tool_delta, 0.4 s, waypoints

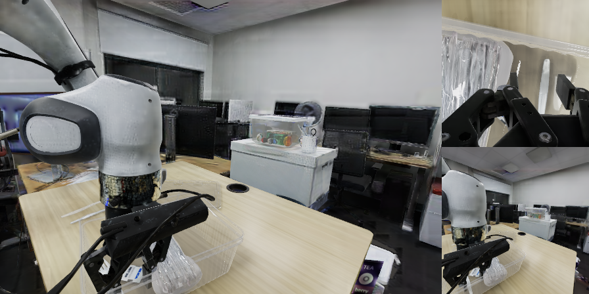R -137 325 304, -3 100 -3, -72 -4 -69, 47. Camera 353, 1 22 98, 100 -5 0

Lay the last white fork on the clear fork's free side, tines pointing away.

R499500510500500500499
